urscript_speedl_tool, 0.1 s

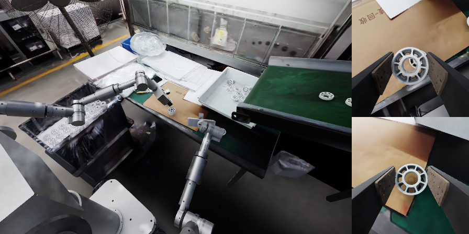R 152 775 604, 9 73 68, 99 0 -14, 46. L -47 715 722, 45 87 22, 45 0 -89, 46. Camera 814, 0 77 64, 100 0 0

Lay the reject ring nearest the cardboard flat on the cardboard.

speedl(in_tool([0.021, -0.100, 0.015, -0.17, -0.01, 0.22]), a=5) # right
rq_move(154) # right
speedl(in_tool([-0.010, 0.001, 0.011, 0.00, 0.00, 0.00]), a=5) # left
rq_move(153) # left
